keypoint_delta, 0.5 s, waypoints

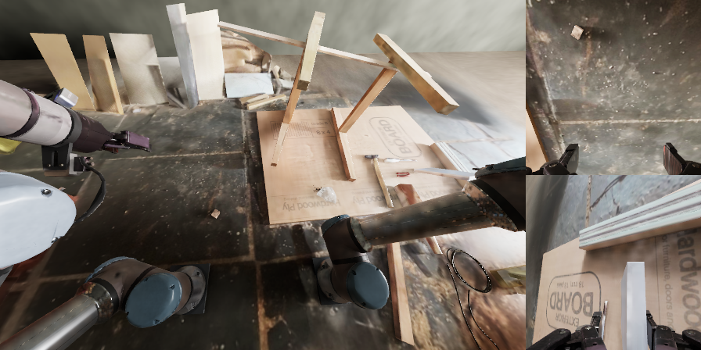R 1032 572 362, 14 70 70, 8 70 -71, 46. L -363 335 284, -2 89 46, -100 1 -5, 88. Camera 771, 2 86 51, 100 -3 0

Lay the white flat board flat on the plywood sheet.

R511655395496460523496496517 L500500500496500500504500500
